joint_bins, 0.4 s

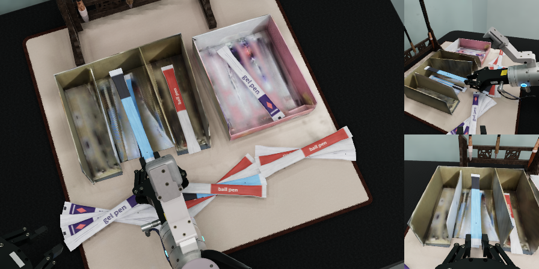R joints 8 0 -51 -90 23 19 -51, 467 54 64, 91 9 -41, 10 -99 0, 17. L joints -13 88 42 -108 -56 -5 -35, 365 228 147, 40 -79 -47, -89 -46 1, 28. Camera 179 49 1000, 31 -9 -95, -28 -96 0

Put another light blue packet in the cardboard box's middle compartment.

143 120 125 150 151 126 112 46 128 128 128 128 128 128 128 98
